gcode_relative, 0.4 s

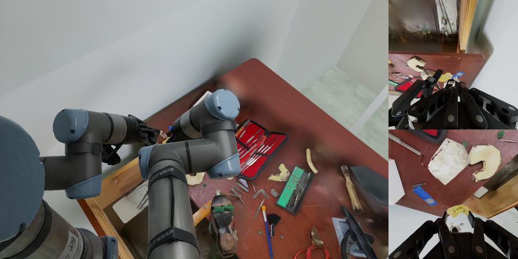R 454 402 62, -27 46 -85, -87 -50 1, 58. L 444 436 92, 64 0 -77, 0 100 0, 3. Camera 222 0 851, 35 41 -84, 76 -66 0

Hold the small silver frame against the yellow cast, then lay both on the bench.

T1 G91 G1 X0.0 Y0.0 Z0.0 A0.0 B0.0 C0.0 S18.7
T2 G91 G1 X1.2 Y-1.2 Z-5.3 A0.0 B0.0 C0.0 S0.0
